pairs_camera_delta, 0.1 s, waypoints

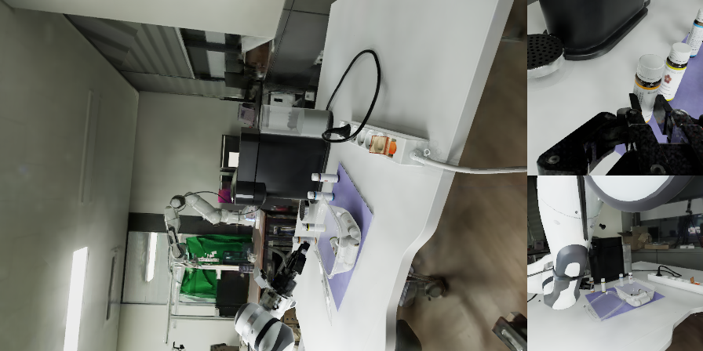R 136 232 965, 50 -86 13, 10 -9 -99, 21. Camera 310, -99 -7 -10

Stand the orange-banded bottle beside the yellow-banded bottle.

position x=+16 y=+2 z=+1 rotation rx=+0.0 ry=+0.1 rz=+0.2 grip=-20
